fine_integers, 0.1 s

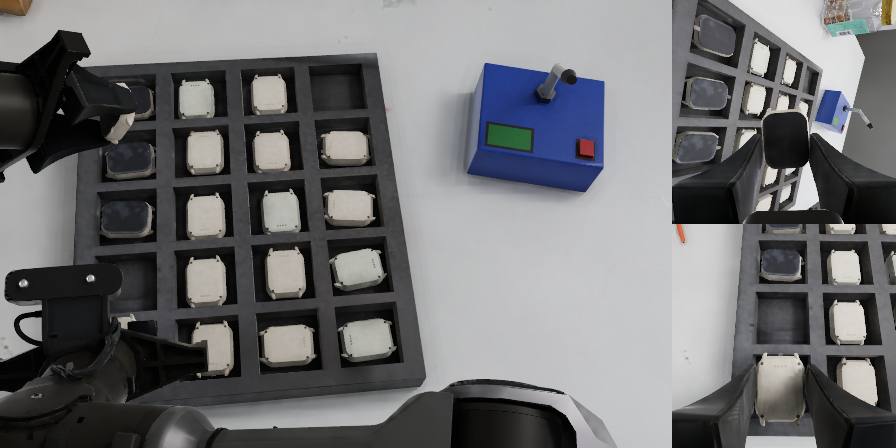R 176 157 79, 54 7 -84, 9 -100 -2, 37. L 347 167 159, 37 -66 -65, 25 -60 76, 38. Camera -10 0 724, 41 -5 -91, -1 -100 5
17645,15673,7942,-29668,-1251,-8767,3716,34740,16657,15940,22420,5013,3046,3798

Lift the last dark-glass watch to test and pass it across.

17635,15586,8123,-29664,-1213,-8796,2634,34741,16659,15937,22408,4997,3041,2714
